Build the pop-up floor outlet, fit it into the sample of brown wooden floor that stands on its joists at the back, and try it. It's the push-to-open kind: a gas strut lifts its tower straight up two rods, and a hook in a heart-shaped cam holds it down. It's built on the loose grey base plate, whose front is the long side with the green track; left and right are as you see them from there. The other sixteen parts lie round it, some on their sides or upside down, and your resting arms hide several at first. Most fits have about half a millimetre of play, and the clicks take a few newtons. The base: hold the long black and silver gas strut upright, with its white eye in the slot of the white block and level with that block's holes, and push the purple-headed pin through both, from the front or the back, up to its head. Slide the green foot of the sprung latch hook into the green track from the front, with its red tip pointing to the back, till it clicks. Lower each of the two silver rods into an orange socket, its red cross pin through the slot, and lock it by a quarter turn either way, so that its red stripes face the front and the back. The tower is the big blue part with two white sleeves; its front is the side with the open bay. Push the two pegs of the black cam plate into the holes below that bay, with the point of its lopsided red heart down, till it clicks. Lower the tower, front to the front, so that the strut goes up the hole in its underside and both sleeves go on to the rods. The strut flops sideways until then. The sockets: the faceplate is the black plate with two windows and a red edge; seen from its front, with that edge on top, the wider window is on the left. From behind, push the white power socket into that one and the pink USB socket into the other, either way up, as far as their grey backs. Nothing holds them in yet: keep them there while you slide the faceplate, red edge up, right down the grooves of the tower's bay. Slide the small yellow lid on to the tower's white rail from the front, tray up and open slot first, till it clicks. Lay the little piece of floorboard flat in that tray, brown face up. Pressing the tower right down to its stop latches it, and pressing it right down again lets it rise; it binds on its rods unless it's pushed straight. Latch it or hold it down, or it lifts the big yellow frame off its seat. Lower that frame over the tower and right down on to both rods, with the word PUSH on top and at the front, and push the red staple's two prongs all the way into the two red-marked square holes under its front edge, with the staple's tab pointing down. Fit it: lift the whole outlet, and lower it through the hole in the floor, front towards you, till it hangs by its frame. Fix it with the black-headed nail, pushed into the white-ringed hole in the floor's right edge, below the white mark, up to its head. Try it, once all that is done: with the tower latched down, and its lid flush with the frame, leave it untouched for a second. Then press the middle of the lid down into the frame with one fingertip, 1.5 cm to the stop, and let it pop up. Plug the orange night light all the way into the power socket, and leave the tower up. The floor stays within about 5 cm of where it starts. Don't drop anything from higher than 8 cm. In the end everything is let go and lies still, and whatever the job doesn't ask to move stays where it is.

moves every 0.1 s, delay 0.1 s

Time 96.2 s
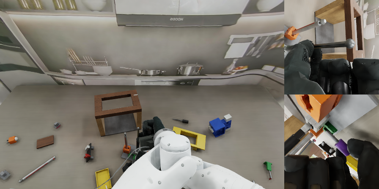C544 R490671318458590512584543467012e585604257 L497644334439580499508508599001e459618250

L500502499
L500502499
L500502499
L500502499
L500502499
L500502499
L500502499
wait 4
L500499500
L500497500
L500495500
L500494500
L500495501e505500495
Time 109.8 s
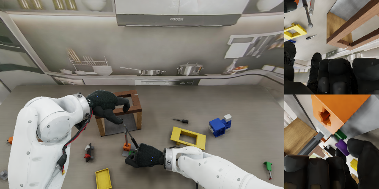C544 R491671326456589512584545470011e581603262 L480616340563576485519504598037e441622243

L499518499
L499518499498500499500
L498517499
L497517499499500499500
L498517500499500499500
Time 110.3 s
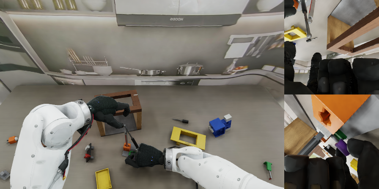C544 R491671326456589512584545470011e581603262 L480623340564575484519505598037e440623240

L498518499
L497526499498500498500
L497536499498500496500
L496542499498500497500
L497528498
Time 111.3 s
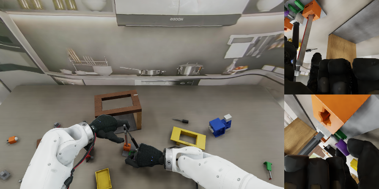C544 R491671326456589512584545470011e581603262 L479650341571568481521506598037e435623234

L499521499499500498500
L499521499e489499501
L499517498499501499500e488499501
L499513498
L499511500
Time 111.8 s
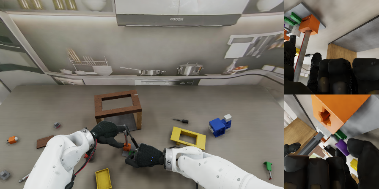C544 R491671326456589512584545470011e581603262 L479658340573566480521506598037e432623235

L499509500499500499500
L499508500
L499508500
L499508500e492499502
L499506499e491499502
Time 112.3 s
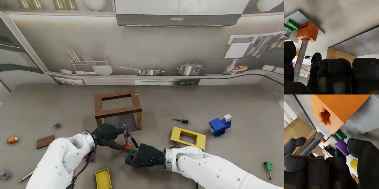C544 R491671326456589512584545470011e581603262 L479662341574564480521506598037e431623235

L499503499
hold
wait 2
L502506500500501499500
L503511500501502499500
L503513499
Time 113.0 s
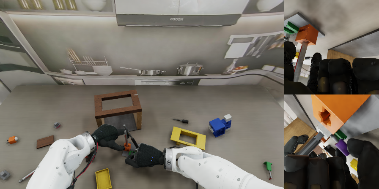C544 R491671326456589512584545470011e581603262 L479665340574564480522505597037e430622236

L502507499
L502506499
L502507500
L502508499500500499500
L503507499
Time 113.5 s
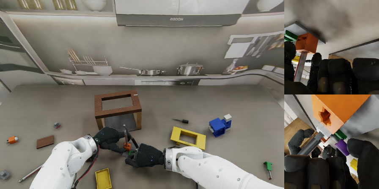C544 R491671326456589512584545470011e581603262 L480668340574564480523505597037e429622237

L503508499
L502509498e496499502
L500509496e495499501
L497509496
L497508497
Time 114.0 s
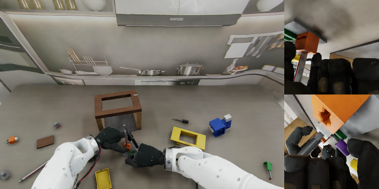C544 R491671326456589512584545470011e581603262 L482668341575563480523503597037e429622238

L497507497
L497508497
L497508497
L497507496
L497508496
L497508496
L497507496
L497507496
L497508496
L497507497
L497507497498500501477
L497507496498500501477
L496508497498500502492
L496507497498500502495
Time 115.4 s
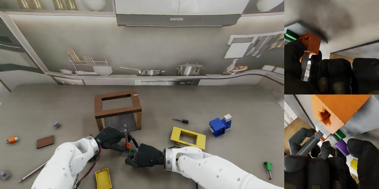C544 R491671326456589512584545470011e581603262 L482668341575563480523503597022e429622238

L496507497498500502495
L497507497499500502495
L497507497499500502505
L496507497
L496507497
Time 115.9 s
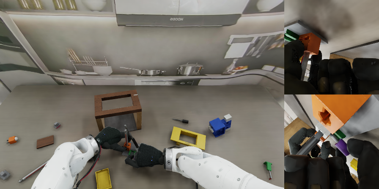C544 R491671326456589512584545470011e581603262 L482668341575563480523503597022e429622238

L497507497
L497507497
L496507497
L496507497
L497507497
L497507497
L496507497
L496507497
L497507497
L497507497
R500500501 L497507497
R501500503 L497507497
R501500504 L497507497
R501500504 L497507497
R501500505 L497507497
R502500505 L497507497
R502500505 L497507497
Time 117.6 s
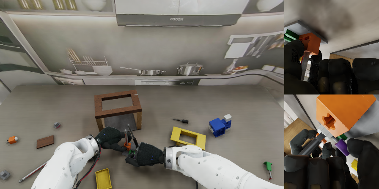C544 R492671328456589512584545470011e580603262 L482668341575563480523503597022e429622238

R501500505 L497507497
R501500504 L497507497
R501500502 L497507497
L497507497
L497507497
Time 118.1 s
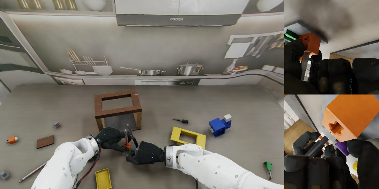C544 R492671329456589512584545470011e579603263 L482668341575563480523503597022e429622238

L497507497
L497507497
L497507497
L497507497
L497507497
L497507497
L497507497
L497507497
L497507497
R500500502 L497507497
R501500503 L497507497
R501500504 L497507497
R501500504 L497507497
R501500503 L497507497
L497507497
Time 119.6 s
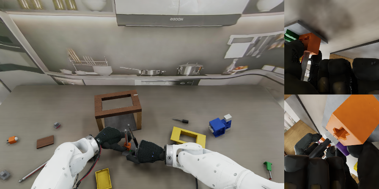C544 R492671330456589511584545470011e579603264 L482668341575563480523503597022e429622238

L497507497
L497507497
L497507497
L497507497
L497507497
L497507497
L497507497
L497507496
L497507496
L497507497
L497507497
R500500500500500500509 L497507496
R500500500500500500509 L497507496
L497507497
R499501497 L497507497
R499501497 L497507496
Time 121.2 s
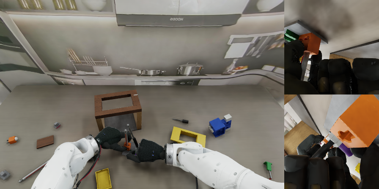C544 R492670331456589512584545470016e579603264 L482668341575563480523503597022e429622238

R499501497 L497507496
R499501498 L497507497
L497507497
L497507496
L497507496
L497507497
L497507497
L497507496
L497507496
L497507497
L497507497
L497507496
L497507496
L497507497
R499498494 L497507497
R498497489 L497507496
R499496489 L497507496
R499497494 L497507497
R500498496 L497507497
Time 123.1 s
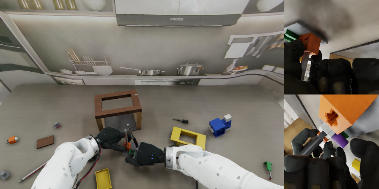C544 R491670327456589511584545470016e581603262 L482668341575563480523503597022e429622238

R500498495 L497507496
R500498494 L497507496
R499497493 L497507497
R500497493 L497507497
R500498496 L497507496
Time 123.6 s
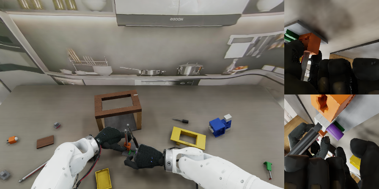C544 R491669323456589511584545470016e583603260 L482668341575563480523503597022e429622238

L497507496
L497507497
L497507497
L497507496
L497507496
L497507497
L497507497
L497507496
L497507496
L497507497
L497507497
L497507496
L497507496
L498506497499500503500
L498505498500500504500
L499504499501500505500
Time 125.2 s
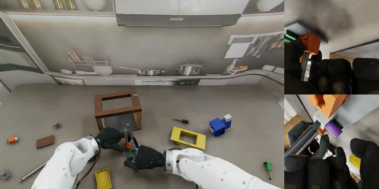C544 R491668323456589512584545470016e584603260 L482668341574564481523503597022e429622238

L500503500501500505500
L499503499500500504500
L499503499
L499503498
L499503498
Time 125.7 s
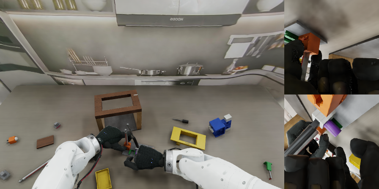C544 R491668323456589512584545470016e585603259 L482668341571568482523503597022e429622237

L499503498
L499503498
L499503498
L499503499
L499502499
L499502499
L499502499
L499502499
L499502499
R503478507501505506507 L499502499
R505455514503510512507 L499502499
R505444517504512514500 L499502499
R504444516504511515500 L499502499
R504445515504511515500 L499502499
